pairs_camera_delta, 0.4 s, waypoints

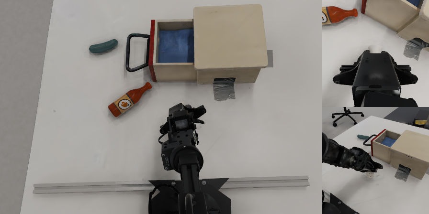R 46 16 719, 3 -26 97, 88 -45 -15, 24. Camera 742, -9 -32 -94

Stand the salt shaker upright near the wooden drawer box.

position x=+36 y=-8 z=-7 rotation rx=-7.8 ry=+11.2 rz=-11.4 grip=-24
